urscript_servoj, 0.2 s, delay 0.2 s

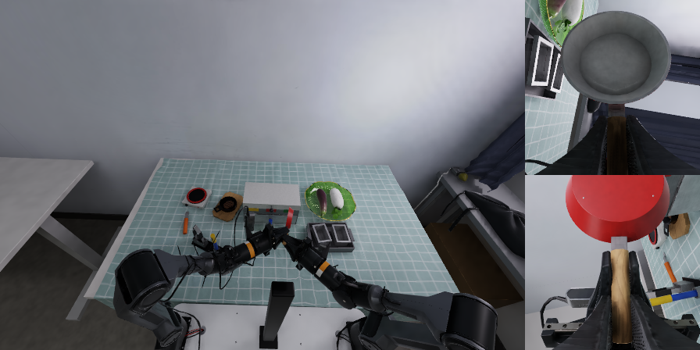R joints 50 71 -14 8 -49 93, 227 -51 212, 70 70 -10, -17 3 -98, 13. L joints -47 90 -32 15 -47 -107, 261 -45 207, 53 -84 -12, 17 -4 99, 13. Camera -110 38 865, 70 0 -71, 2 -100 2
servoj([0.8687, 1.2420, -0.2379, 0.1418, -0.8492, 1.6311]) # right
rq_move(222) # right
servoj([-0.8189, 1.5658, -0.5636, 0.2603, -0.8275, -1.8599]) # left
rq_move(223) # left

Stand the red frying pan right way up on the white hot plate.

rq_move(162) # right
servoj([-0.8188, 1.5623, -0.5652, 0.2618, -0.8222, -1.8617]) # left
rq_move(246) # left
